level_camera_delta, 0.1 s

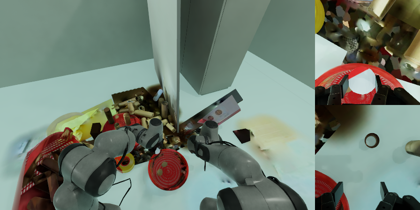R 295 1005 468, 1 100 -1, 95 -1 -30, 69. L -17 1032 504, 0 100 -1, 69 1 72, 51. Camera 1180, -1 73 69, 100 1 0

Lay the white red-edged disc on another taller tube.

R469504495501489502499 L476478529502500500460
